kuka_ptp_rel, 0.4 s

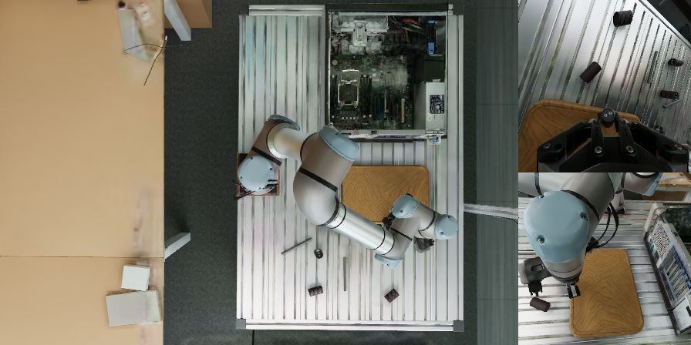R joints 61 -67 103 -109 -103 226, 478 -178 68, -34 -5 -94, -90 -27 34, 29. Camera 52 -37 2010, -2 2 -100, 100 1 -2

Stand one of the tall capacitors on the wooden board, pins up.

PTP_REL {A1 8.93, A2 -0.52, A3 4.39, A4 -7.16, A5 -12.77, A6 37.58}
GRIP(0.4)
